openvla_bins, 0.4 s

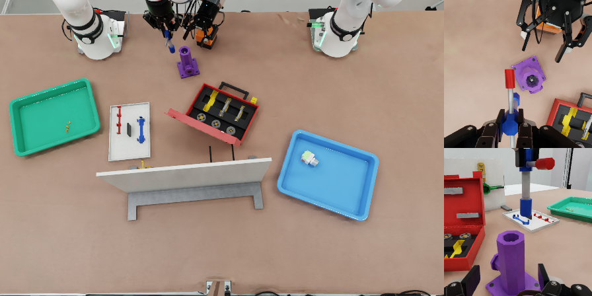R -121 -433 1147, -45 89 1, -88 -45 17, 75. L -194 -408 1002, 2 34 94, 98 15 -8, 21. Camera 1043, -1 -33 -94

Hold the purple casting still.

120 143 128 128 128 128 214 128 128 128 128 128 128 0
